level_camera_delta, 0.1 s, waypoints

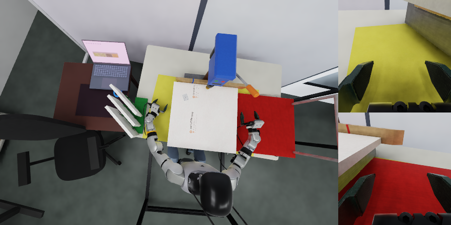R 544 788 102, -5 13 99, 99 -10 6, 80. L -55 845 187, 49 30 82, 87 -7 -50, 80. Camera 884, 0 99 13, 100 0 0

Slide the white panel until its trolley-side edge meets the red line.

R497498497500500500490 L497494501500499499500
